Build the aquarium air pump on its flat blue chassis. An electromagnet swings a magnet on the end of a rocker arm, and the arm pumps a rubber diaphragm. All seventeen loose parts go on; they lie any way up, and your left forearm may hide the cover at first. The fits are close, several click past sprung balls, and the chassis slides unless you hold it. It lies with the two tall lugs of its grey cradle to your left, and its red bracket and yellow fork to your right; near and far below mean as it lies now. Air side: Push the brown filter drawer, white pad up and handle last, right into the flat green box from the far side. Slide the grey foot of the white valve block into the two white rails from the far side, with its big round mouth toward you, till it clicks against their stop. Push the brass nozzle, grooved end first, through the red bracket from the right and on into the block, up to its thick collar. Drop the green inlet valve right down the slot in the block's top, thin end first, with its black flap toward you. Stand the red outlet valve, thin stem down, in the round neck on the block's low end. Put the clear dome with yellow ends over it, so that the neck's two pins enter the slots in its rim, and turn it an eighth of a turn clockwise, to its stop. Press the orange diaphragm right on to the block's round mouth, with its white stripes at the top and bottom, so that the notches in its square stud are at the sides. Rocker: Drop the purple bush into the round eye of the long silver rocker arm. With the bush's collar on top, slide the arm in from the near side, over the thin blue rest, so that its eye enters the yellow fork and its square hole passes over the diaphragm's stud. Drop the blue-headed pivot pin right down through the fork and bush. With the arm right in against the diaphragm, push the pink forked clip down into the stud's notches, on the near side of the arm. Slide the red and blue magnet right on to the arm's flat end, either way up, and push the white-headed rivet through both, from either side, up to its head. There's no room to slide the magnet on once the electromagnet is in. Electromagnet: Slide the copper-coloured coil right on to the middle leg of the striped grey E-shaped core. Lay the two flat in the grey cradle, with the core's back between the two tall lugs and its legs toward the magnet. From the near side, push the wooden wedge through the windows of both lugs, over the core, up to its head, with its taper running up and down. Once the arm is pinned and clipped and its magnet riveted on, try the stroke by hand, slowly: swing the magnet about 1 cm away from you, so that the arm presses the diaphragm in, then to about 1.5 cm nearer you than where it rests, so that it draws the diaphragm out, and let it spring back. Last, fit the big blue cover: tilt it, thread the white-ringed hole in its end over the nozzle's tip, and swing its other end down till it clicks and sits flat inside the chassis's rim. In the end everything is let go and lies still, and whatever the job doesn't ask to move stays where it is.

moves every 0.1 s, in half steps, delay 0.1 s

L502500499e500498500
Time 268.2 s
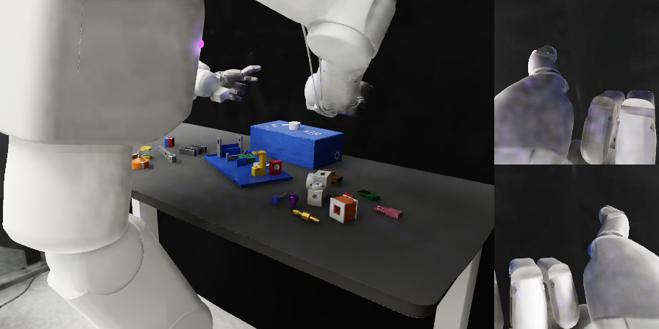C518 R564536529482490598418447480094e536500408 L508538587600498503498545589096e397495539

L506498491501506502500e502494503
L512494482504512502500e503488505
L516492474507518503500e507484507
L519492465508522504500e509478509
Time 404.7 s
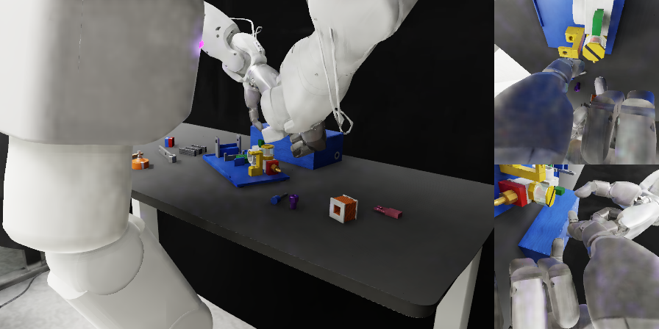C518 R522560484454540579417448479018e531491370 L512562502495598482593498463024e433468532

hold
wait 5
L490504507502504499500e497498502
L463516524508512497500e487490509
L426530545513522498500e475480517
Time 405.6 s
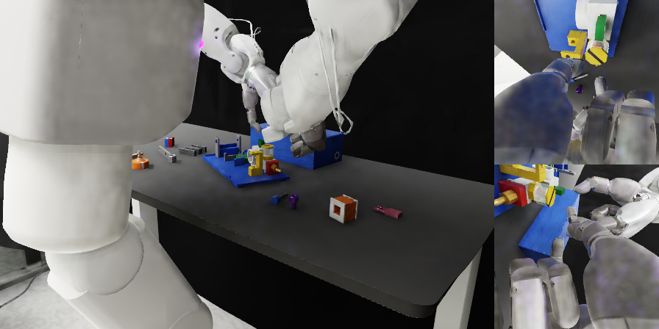C518 R522560484454540579417448479018e531491370 L509564504495599484592498460024e432468533

L390538560516532498500e466474521
L357538564514538500500e457468525
L329532559508542504500e450464526
L312522546500542507500e447464522
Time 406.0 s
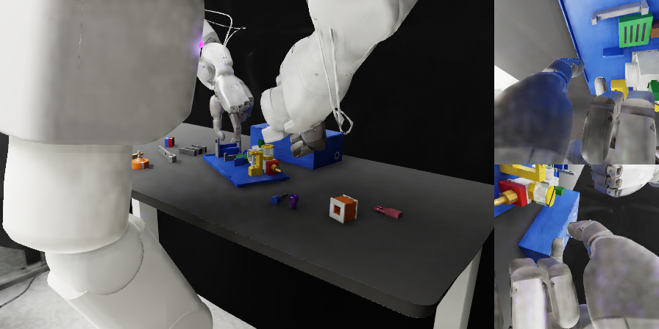C518 R522560484454540579417448479018e531491370 L481572516492600496578504437024e424462537

L307508528492540510500e447466518
L316494512485534510500e447470515
L341486499482526510500e455474512
L381484494486520508500e466482507
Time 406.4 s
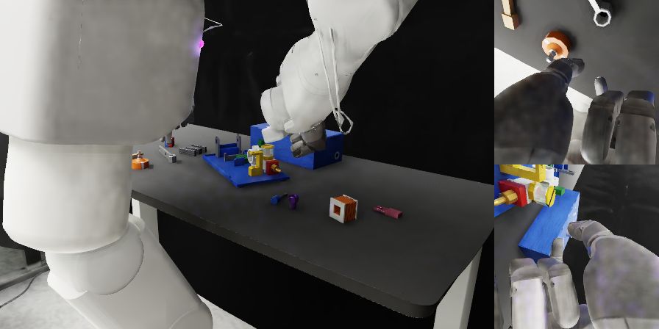C518 R522560484454540579417448479018e531491370 L439573521483598492556503417024e413455541

L432488494491512504500e479490505
L478494496e493496500
hold
hold
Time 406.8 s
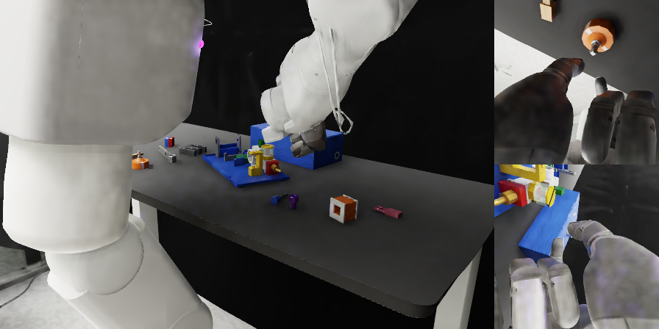C518 R522560484454540579417448479018e531491370 L427572520479597488549500413024e409453542

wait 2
L500512500
L497524500
L495528496
L496522498
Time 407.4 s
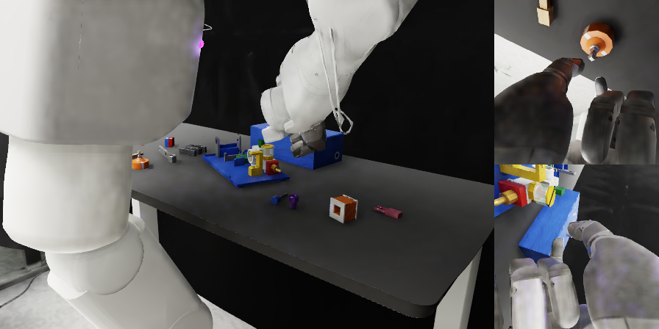C518 R522560484454540579417448479018e531491370 L426575520479597488549500413024e410456542

L496520498e515516497
L498524497500498500500e515518497
L498518497
L496516498
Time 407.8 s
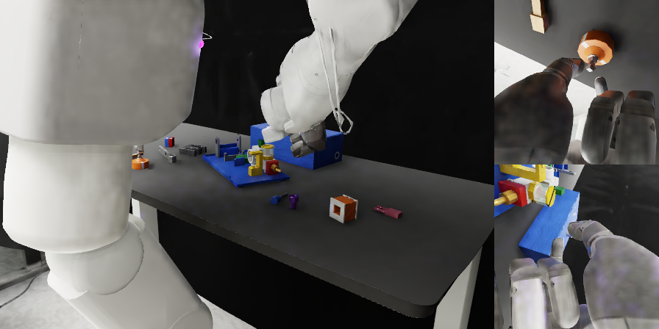C518 R522560484454540579417448479018e531491370 L426580519479597488550500413024e412460542

L497520500
L497516500500500500494
L499512498500500500494
L500506497
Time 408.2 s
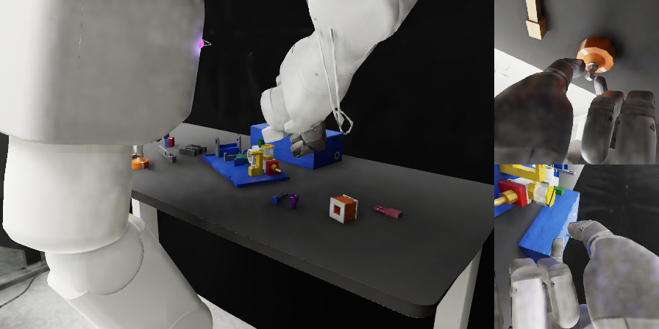C518 R522560484454540579417448479018e531491370 L425583519479597488550500413020e412463542

L499502498
L500502500500500500482
L500502500500500500482
hold
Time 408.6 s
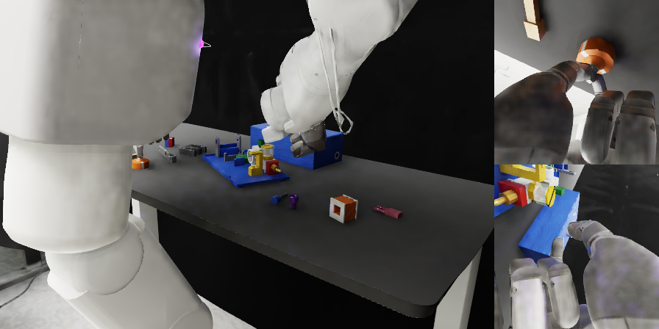C518 R522560484454540579417448479018e531491370 L425583519479597488550500413006e412463542

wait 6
L500488500
L500478500
L500474503
L500472503
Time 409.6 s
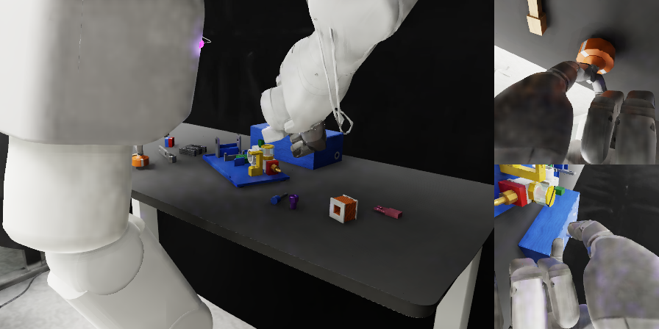C518 R522560484454540579417448479018e531491370 L425580519479597488550500413006e411461542

L501472502
L500482500
L498482501
L498476501
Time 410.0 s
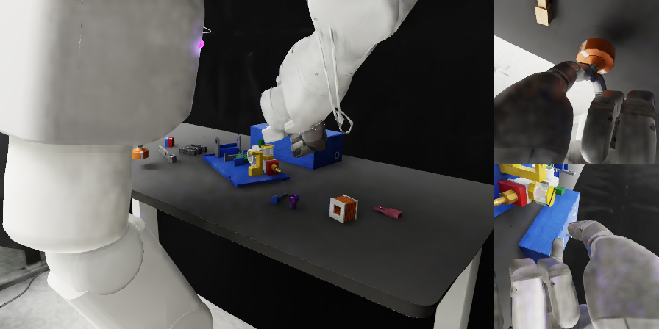C518 R522560484454540579417448479018e531491370 L425575519479597488550500413006e410456542

L501486502
L501496502
hold
hold
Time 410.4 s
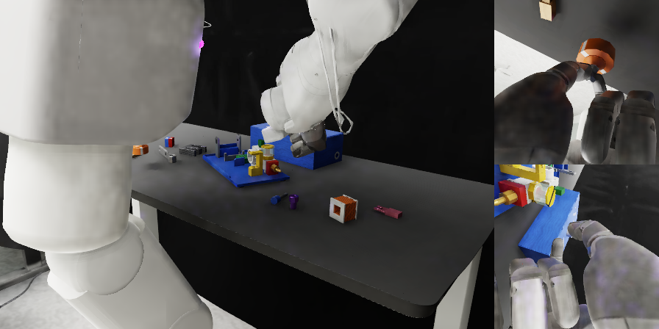C518 R522560484454540579417448479018e532491371 L425573519479597488550500413006e410454542

R500492510504494495500e502502503
R495468538512482486500e507504517
R488440570524466476500e513508532
R479418588534450464500e519508548
R470406592535440456500e525502560
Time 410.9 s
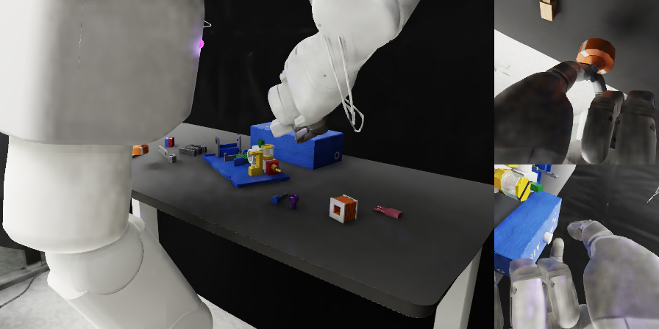C518 R520550494444537574418465456018e534492376 L425573519479597488550500413006e410454542

R463406587532436448500e528492571
R461416574526434443500e528482575
R468428559517436441500e526472575
R479444544511444443500e522464570
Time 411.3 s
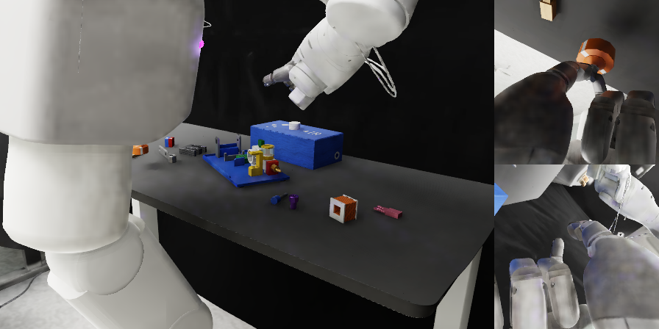C518 R513532511430550550446508416018e539490390 L425573519479597488550500413006e410453542

R493458532504454451500e517462559
R502470520501468463500e511468544
R502482510501482477500e506478525
R501494504500494493500e501492509
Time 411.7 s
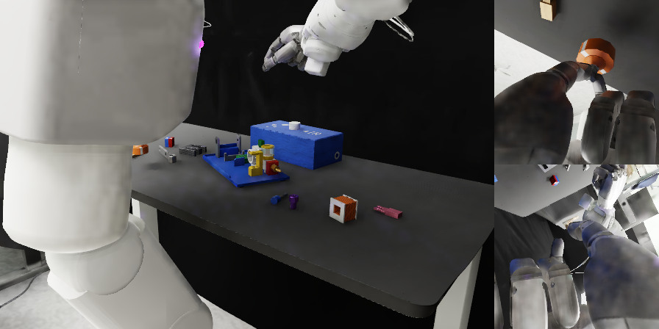C518 R511524517437571531479523405018e543483401 L425573519479597488550500413006e410453542

hold
hold
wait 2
L514500495499496496496e496502501
L555496484495488486496e490506502
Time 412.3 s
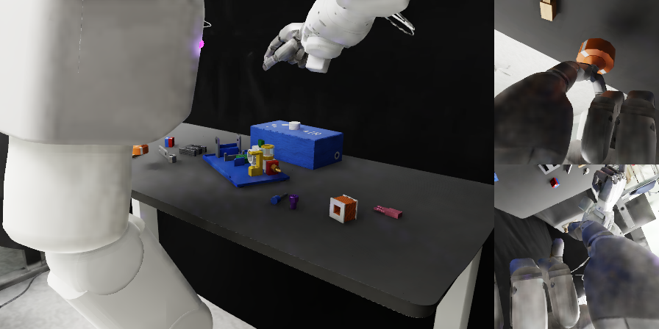C518 R511524518438572530480523405018e543482402 L426573519480597488550499413006e409454542

L607484471493476476496e482510505
L646466468491464467496e474512508
L670444474488458459496e467514509
L682418487486454456496e464516508
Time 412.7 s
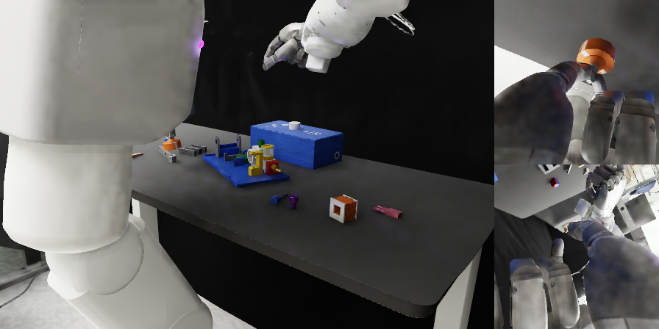C518 R511524518438572530480523405018e543482402 L452567513505598480565482426006e405456543

L676394503483452455496e464516508
L659378521482452457496e463516506
L632372534484456463497e465514505
L600382542484462470497e468510503
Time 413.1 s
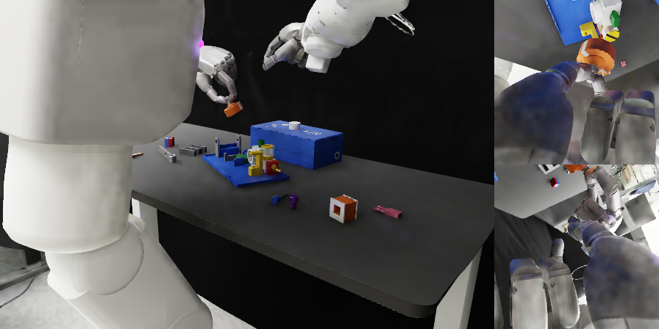C518 R511524518438572530480523405018e543482402 L493539515548585478575448460006e397459545

L568406538488472476497e477508502
L536446524494484487497e486506500
L511482509497494495497e496504501
hold
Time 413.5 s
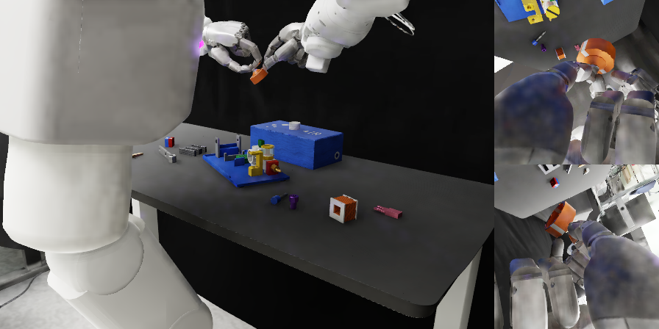C518 R511524518438572530480523405018e543482403 L502526520559578480573437474006e393460545

hold
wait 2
R492500503
R486502505
R485504506499502498500
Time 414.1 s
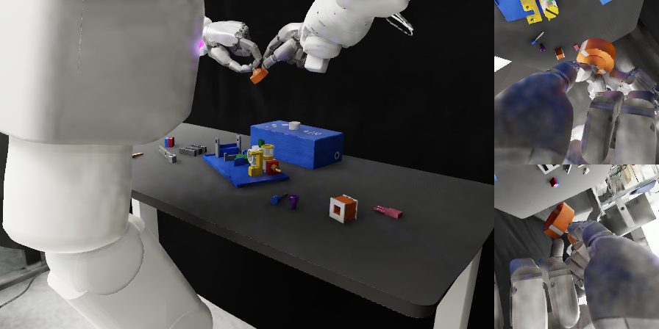C518 R510524518438572530480523405018e543482403 L502526520560578480573437474006e393460545

R487504506
R488502504
R491502504
R491502504
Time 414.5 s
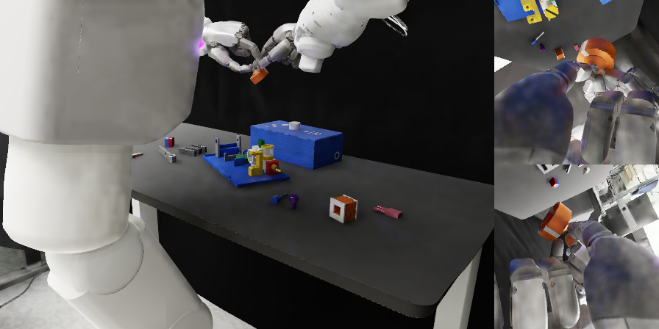C518 R508525519439573530480523405018e543483404 L502526520560578480573437474006e393460545

R491502504
R492502503
R492502503
R492502503502502499500
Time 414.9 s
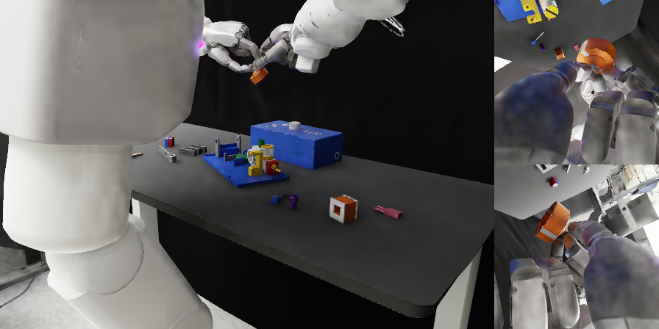C518 R506525520439573530479523405018e543483405 L502526520560578480573437474006e393460545

R494502502
R496502501
R495502503
R493502505
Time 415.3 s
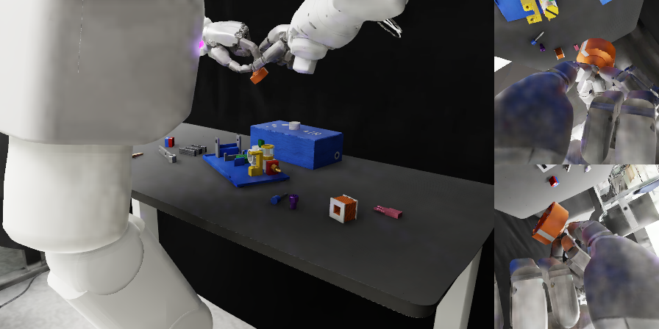C518 R504525521439573531479523405018e543484405 L502526520560578480573437474006e393460545

R494502502
R494502502
R494502502
R492500503
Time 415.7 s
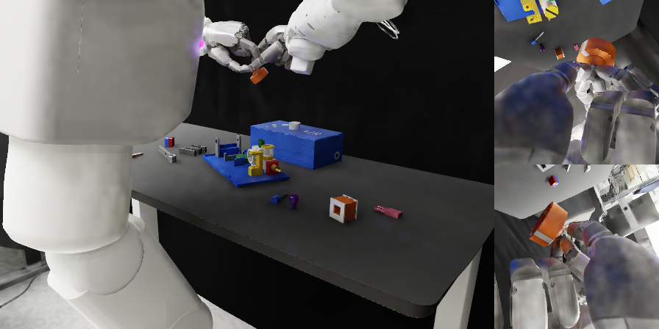C518 R503526521439573531479523405018e542484406 L502526520560578480573437474006e393460545

R493500505
R497502502
R498502501500500500481
R500500500500500500481
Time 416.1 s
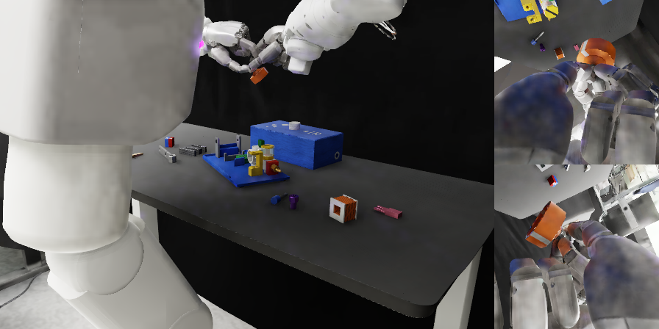C518 R502526522439573531479523405012e542484406 L502526521560578480573437474006e393460545

hold
hold
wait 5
L500500500500500500517
L500500500500500500517
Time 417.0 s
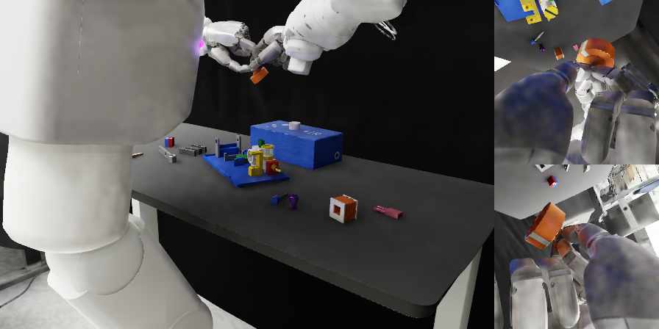C518 R502526521439573531479523405005e542484406 L502526521560578480573437474008e393460545

L500500500500500500511
hold
hold
hold
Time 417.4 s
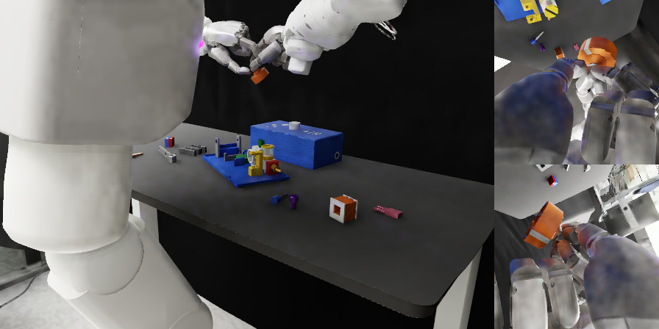C518 R502526522439573531479523405003e542484406 L502526520560577480573437474019e393460545

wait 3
L494494502
L489486505
L486480505
L485478506
L483478507
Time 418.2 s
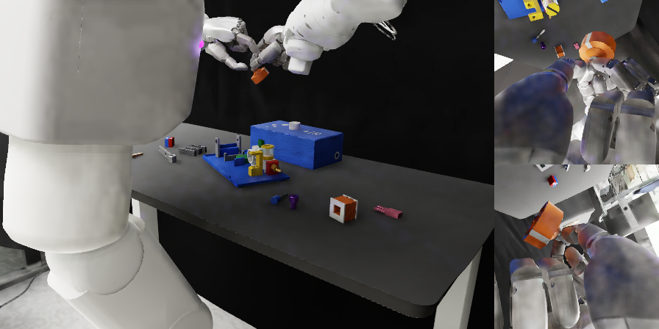C518 R502526522439573531479523405003e542484406 L500522521560578480573437474019e390459545

L483478507
L489486505
L489486505
L486482505
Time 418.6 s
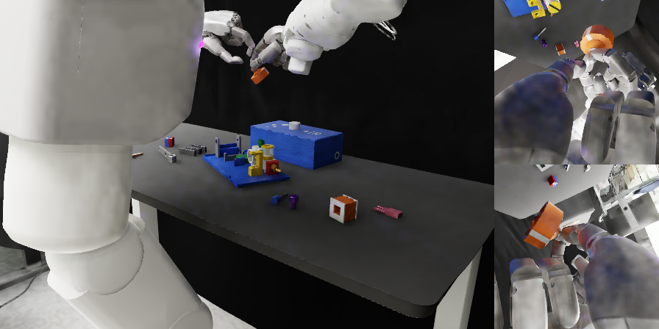C518 R502526522439573531479523405003e542484406 L497519522560578480573437474019e385457545

L487482506
L492492503e484506499
Le493508500
hold
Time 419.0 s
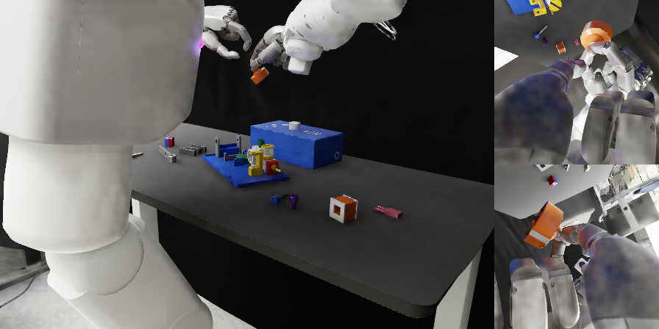C518 R502526522439573531479523405003e542484406 L495516523560577481573437474019e382457544

hold
hold
L497486520498492504500e490490497
L486452556489478512500e466470490
L476426573482468515500e449460482
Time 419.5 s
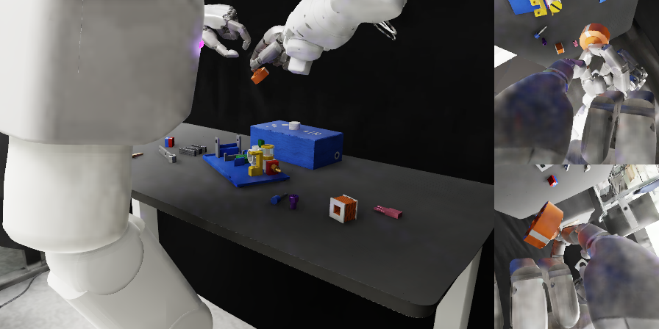C518 R502526522439573531479523405003e542484406 L494513527558579482577439480019e380456544

L477436555485476510500e457472484
L491470521495492503500e481490494
L498494504
hold
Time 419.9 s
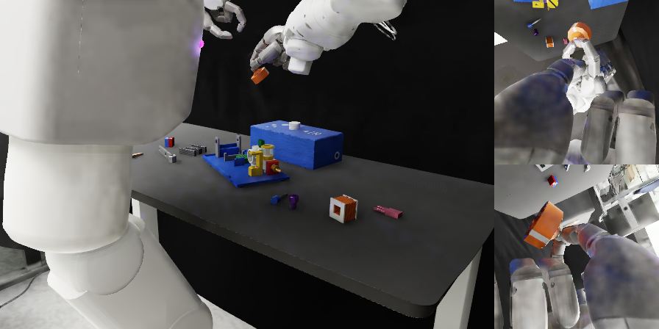C518 R502526522439573531479523405003e542484406 L491504536556581483582443495019e374451542

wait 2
L504518502496496505500e510504503
L515568507490484517500e534510510
L522632511485472530500e563524517
L517682503484468543500e584542519
